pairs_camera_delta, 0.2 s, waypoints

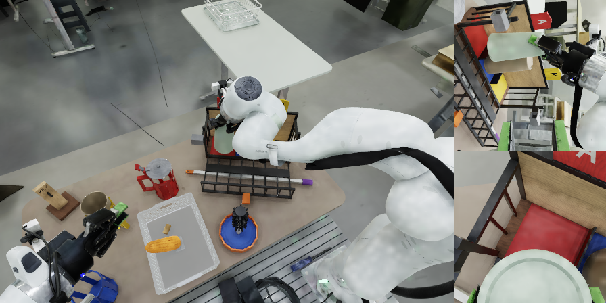R -10 -104 956, -19 15 97, 92 -32 23, 69. L -251 144 596, 40 -52 75, 21 -75 -63, 30. Camera 943, 0 -60 -80

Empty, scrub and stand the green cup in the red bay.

R: position x=-10 y=-12 z=+34 rotation rx=+0.2 ry=+0.3 rz=+0.9 grip=-40 | L: position x=+0 y=+0 z=+0 rotation rx=+0.0 ry=+0.1 rz=+0.7 grip=+1
